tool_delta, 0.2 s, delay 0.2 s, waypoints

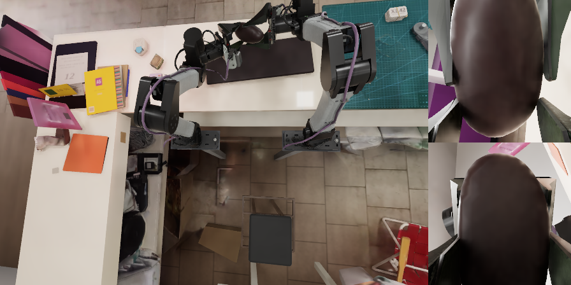R 8 692 473, -98 20 8, 13 85 -52, 61. L -22 701 482, 90 11 41, 12 85 -51, 59. Camera 856, -16 98 13, 99 16 0

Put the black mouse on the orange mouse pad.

R500499500500500500526 L500500500500501500459
